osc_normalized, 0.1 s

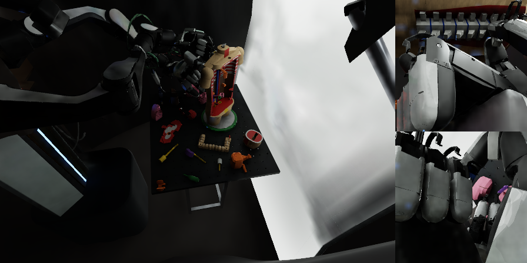R 536 58 234, 24 -49 -84, -80 -58 11, 9, tips 52 94 71, 53 61 75, 28 80 14, 41 79 -2, 54 79 -14. L 504 103 96, 5 -78 -63, 18 -61 77, 59, tips 38 -116 76, 38 -32 79, 23 -73 15, 37 -72 0, 53 -72 -12. Camera 352 -564 630, 14 64 -76, 97 -23 -2

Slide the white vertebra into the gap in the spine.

[0.000, 0.006, 0.000, 0.001, -0.005, 0.007, 0.13, 0.000, 0.009, 0.003, 0.001, -0.007, 0.003, 0.000, 0.000, 0.000, 0.000, 0.000, 0.000, 0.000, 0.000, 0.000, 0.000, 0.000, 0.000, 0.000, 0.000, 0.000, -0.15, 0.000, 0.000, 0.000, 0.000, 0.000, 0.000, 0.000, 0.000, 0.000, 0.000, 0.000, 0.000, 0.000, 0.000, 0.000]
